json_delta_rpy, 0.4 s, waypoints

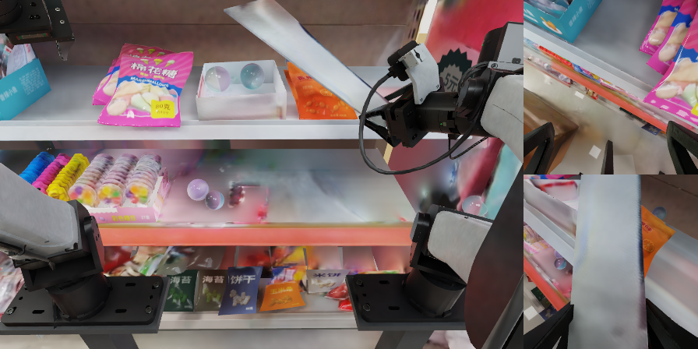R 239 -204 369, 78 52 -34, 61 -75 26, 54. L 215 338 465, 53 30 -79, 50 -87 0, 98. Camera -249 2 598, 80 -2 -60, -1 -100 1

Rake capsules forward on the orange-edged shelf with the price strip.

{"right": {"position": {"x": 23.2, "y": -54.3, "z": 10.6}, "rotation": {"roll": 3.5, "pitch": 10.7, "yaw": -20.2}, "grip": 0.14}, "left": {"position": {"x": -0.1, "y": 0.2, "z": -0.1}, "grip": 1.00}}
